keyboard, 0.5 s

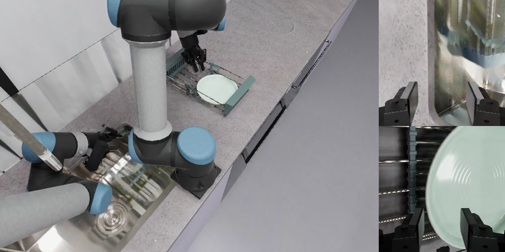R 39 753 845, 32 88 -36, 72 -47 -51, 32. L -268 743 446, 40 77 50, -46 64 -61, 42. Camera 856, 0 82 57, 100 0 0

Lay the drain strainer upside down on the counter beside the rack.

R> x1 L> a6 f5 s7 k1 q1 l1 x1
